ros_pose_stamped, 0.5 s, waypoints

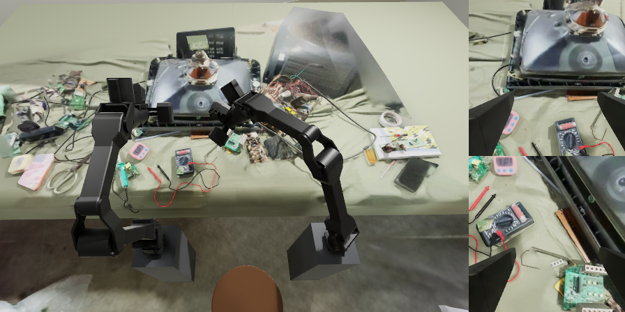R 383 96 163, 26 58 -77, 92 -40 1, 84. L 349 305 294, 78 -3 -63, -1 -100 3, 86. Camera -199 40 874, 54 -1 -84, -2 -100 0
right_pose: {position: {x: 0.3829, y: 0.0964, z: 0.1627}, orientation: {x: -0.788, y: -0.516, z: -0.284, w: 0.179}}
right_gripper: {position: 0.0840}
left_pose: {position: {x: 0.3493, y: 0.3045, z: 0.2939}, orientation: {x: 0.903, y: -0.001, z: 0.430, w: 0.015}}
left_gripper: {position: 0.0860}

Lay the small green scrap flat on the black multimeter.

right_pose: {position: {x: 0.4189, y: -0.1542, z: 0.2527}, orientation: {x: -0.899, y: -0.230, z: -0.363, w: 0.086}}
right_gripper: {position: 0.0860}
left_pose: {position: {x: 0.3493, y: 0.3045, z: 0.2940}, orientation: {x: 0.903, y: -0.002, z: 0.430, w: 0.016}}
left_gripper: {position: 0.0857}
